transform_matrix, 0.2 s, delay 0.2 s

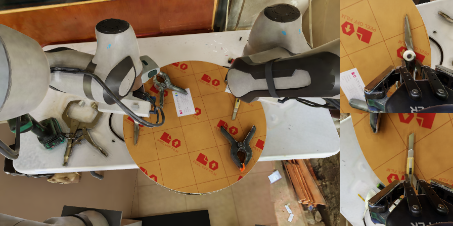R 477 -156 97, 0 0 -100, 24 97 0, 15. L 384 187 97, -14 1 -99, 4 100 0, 30. Camera 93 21 763, 41 8 -91, 9 -100 -5
right matrix: -0.971 0.240 0.000 0.477 0.240 0.971 0.003 -0.156 0.000 0.002 -1.000 0.097; gripper: 0.015
left matrix: -0.990 0.044 -0.135 0.384 0.043 0.999 0.010 0.187 0.136 0.004 -0.991 0.097; gripper: 0.030

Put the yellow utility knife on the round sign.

right matrix: -0.971 0.239 0.002 0.477 0.239 0.971 0.001 -0.157 -0.001 0.002 -1.000 0.097; gripper: 0.000
left matrix: -0.990 0.048 -0.136 0.381 0.047 0.999 0.011 0.188 0.137 0.005 -0.991 0.098; gripper: 0.000
